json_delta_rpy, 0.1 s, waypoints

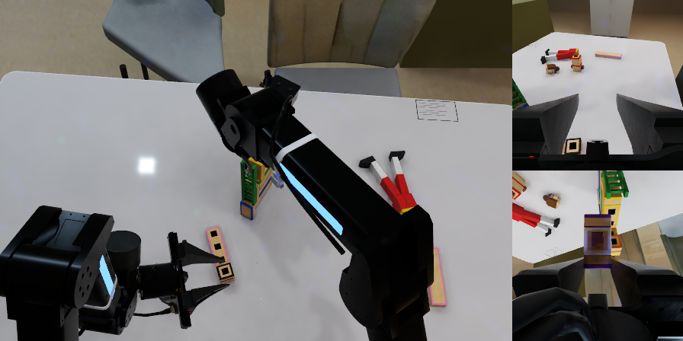R 483 -59 320, 52 -27 -81, 54 84 7, 31. L 288 36 178, 18 -94 -29, -98 -19 -1, 46. Camera 6 -11 1023, 50 -2 -86, -4 -100 1

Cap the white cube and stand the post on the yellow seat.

{"right": {"position": {"x": 38.5, "y": 5.7, "z": -3.2}, "rotation": {"roll": -10.5, "pitch": -11.8, "yaw": 0.6}, "grip": 0.00}, "left": {"position": {"x": 1.0, "y": 5.2, "z": -13.9}, "rotation": {"roll": 0.1, "pitch": -0.2, "yaw": -0.6}, "grip": 0.56}}
